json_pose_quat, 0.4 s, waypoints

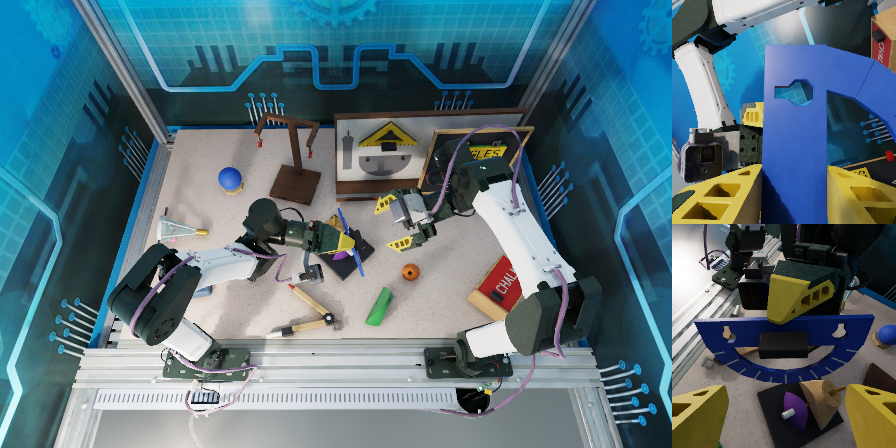R 215 -102 293, -14 87 -48, 89 32 32, 64. L 198 -29 256, -23 -97 5, 39 -13 -91, 32. Camera -158 -4 961, 50 0 -87, -1 -100 -1
{"right": {"position": [0.215, -0.102, 0.293], "rotation": [0.320, -0.426, -0.747, -0.398], "gripper": 0.064}, "left": {"position": [0.198, -0.029, 0.256], "rotation": [0.068, 0.220, 0.655, -0.720], "gripper": 0.032}}

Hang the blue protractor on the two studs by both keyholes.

{"right": {"position": [0.216, -0.102, 0.293], "gripper": 0.065}, "left": {"position": [0.198, -0.029, 0.262], "rotation": [0.076, 0.226, 0.648, -0.724], "gripper": 0.021}}
